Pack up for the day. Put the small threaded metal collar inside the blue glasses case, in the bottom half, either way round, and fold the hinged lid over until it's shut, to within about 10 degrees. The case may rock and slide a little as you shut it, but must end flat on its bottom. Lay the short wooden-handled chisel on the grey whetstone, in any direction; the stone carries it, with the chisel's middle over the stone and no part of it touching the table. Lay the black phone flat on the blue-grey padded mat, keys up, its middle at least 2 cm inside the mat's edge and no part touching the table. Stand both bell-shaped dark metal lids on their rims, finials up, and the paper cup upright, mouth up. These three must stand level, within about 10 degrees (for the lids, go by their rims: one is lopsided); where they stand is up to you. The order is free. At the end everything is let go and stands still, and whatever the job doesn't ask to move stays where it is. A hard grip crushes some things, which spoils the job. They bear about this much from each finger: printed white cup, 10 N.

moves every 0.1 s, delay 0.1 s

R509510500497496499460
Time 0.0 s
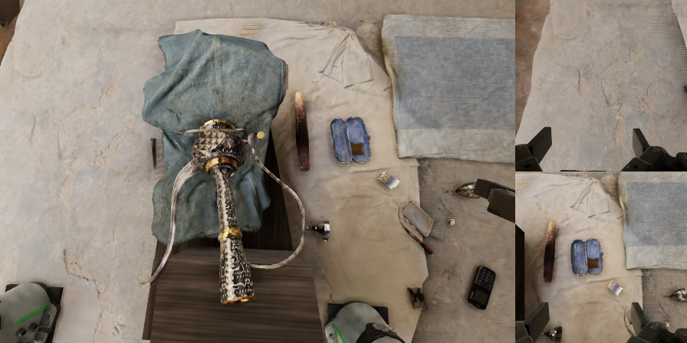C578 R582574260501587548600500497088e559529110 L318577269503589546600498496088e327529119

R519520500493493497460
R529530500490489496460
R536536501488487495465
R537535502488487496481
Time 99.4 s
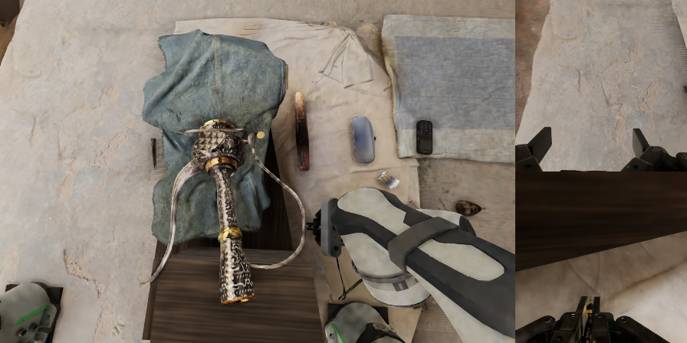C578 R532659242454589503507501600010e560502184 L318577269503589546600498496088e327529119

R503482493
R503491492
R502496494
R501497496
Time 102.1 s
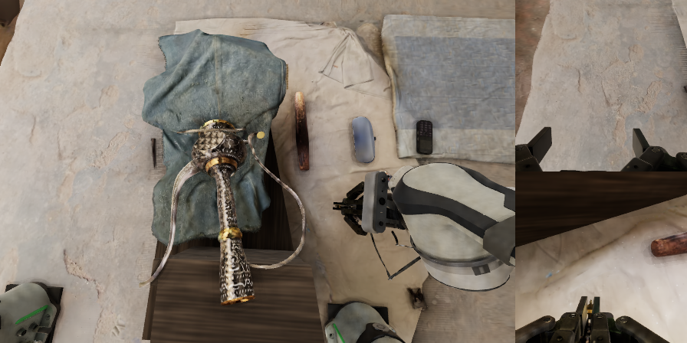C578 R553653257452587510519499598010e566501183 L318577269503589546600498496088e327529119

R540517520499501499490
R543517520499501498490
R535516517
R529521514
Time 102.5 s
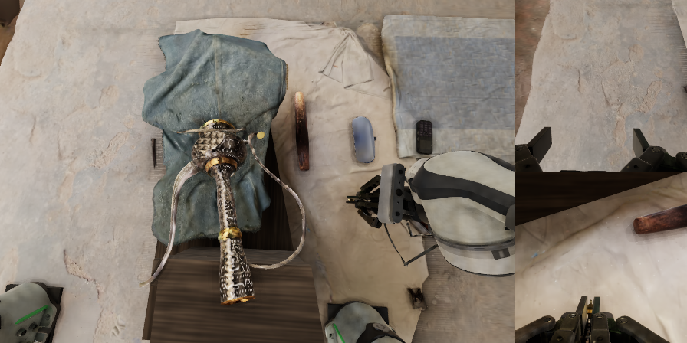C578 R564654261454588511521499598010e569502189 L318577269503589546600498496088e327529119

R524525512499500500490
R522527510
R520526510
R516526510
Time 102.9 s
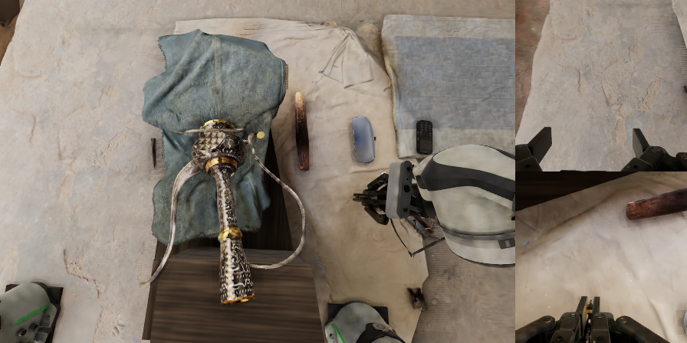C578 R567657262454588510522500598010e570504193 L318577269503589546600498496088e327529119

R513525509
R510524509
R509524509
R509521509
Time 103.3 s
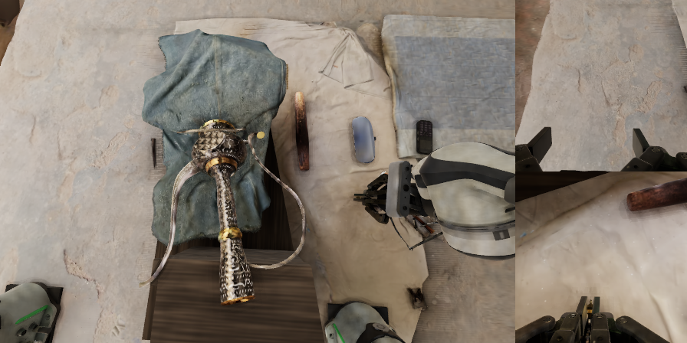C578 R568660262453588509521501598010e571505197 L318577269503589546600498496088e327529119

R509522509
R509522509
R509521509
R509519509
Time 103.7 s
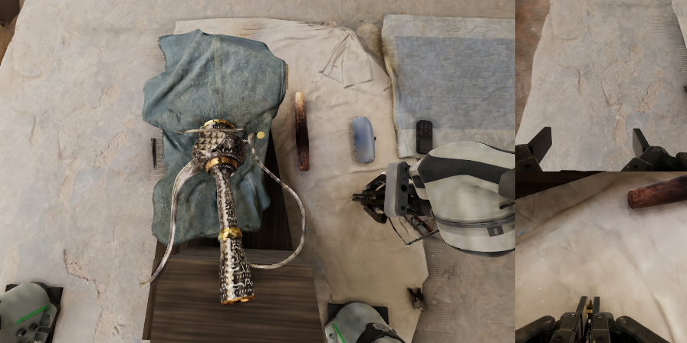C578 R568662262453588509521501598010e572506199 L318577269503589546600498496088e327529119

R509517509
R508516509
R508515508
R508515508502501498540
